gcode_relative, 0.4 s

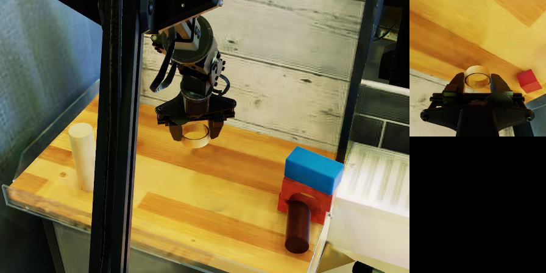R 397 135 51, 32 20 -93, -55 84 -1, 39. Camera -144 -138 534, 70 33 -64, 43 -90 0

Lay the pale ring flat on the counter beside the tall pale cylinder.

G91 G1 X-33.9 Y21.8 Z-4.2 A0.0 B0.6 C15.5 S31.8
